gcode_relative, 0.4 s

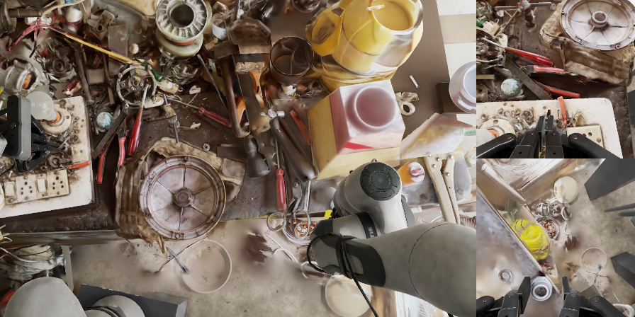R 370 -151 24, -2 -1 -100, -93 38 1, 41. L 359 513 140, 13 -44 -89, -96 -29 0, 7. Camera 187 60 1212, 21 4 -98, 20 -98 0

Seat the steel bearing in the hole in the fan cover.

T1 G91 G1 X0.4 Y-0.1 Z0.3 A0.0 B0.0 C0.0 S40.0
T2 G91 G1 X-3.5 Y-46.2 Z0.0 A0.2 B0.1 C-3.6 S0.0
